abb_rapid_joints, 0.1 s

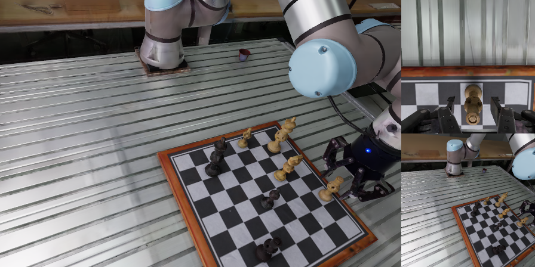R joints 94 -60 91 -122 -90 95, 636 178 69, 0 0 -100, 100 0 0, 52. Camera 722 -272 500, -55 39 -74, 42 89 16
MoveAbsJ [94.0,-60.3,91.3,-121.6,-90.4,94.6], vmax, fine, tool0;
g_MoveTo 52.0;

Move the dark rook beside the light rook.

MoveAbsJ [94.0,-60.7,91.2,-121.1,-90.3,94.6], vmax, fine, tool0;
g_MoveTo 52.4;
